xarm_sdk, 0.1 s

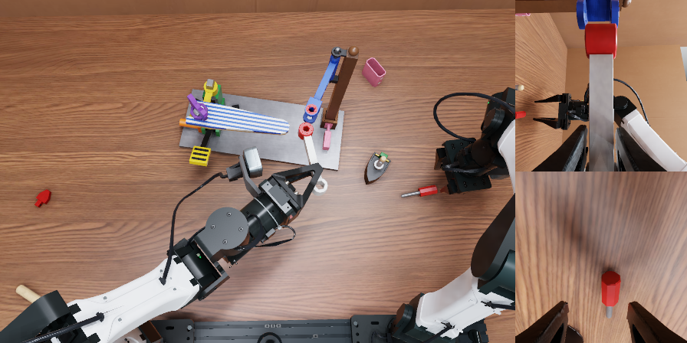R 298 -359 59, 1 12 -99, -99 -14 -3, 46. L 252 -65 246, 63 -77 1, -2 0 100, 20. Camera 27 32 912, 33 -1 -95, -2 -100 0
right.set_servo_cartesian([298.0, -359.1, 59.4, -178.5, 6.6, -81.6])
right.set_gripper_position(418)
left.set_servo_cartesian([251.8, -64.6, 245.7, 89.3, -1.2, 39.3])
left.set_gripper_position(179)

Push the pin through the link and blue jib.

right.set_servo_cartesian([286.9, -352.8, 39.3, -180.6, 7.5, -81.5])
right.set_gripper_position(421)
left.set_servo_cartesian([251.8, -64.5, 245.5, 89.3, -1.2, 39.3])
left.set_gripper_position(0)
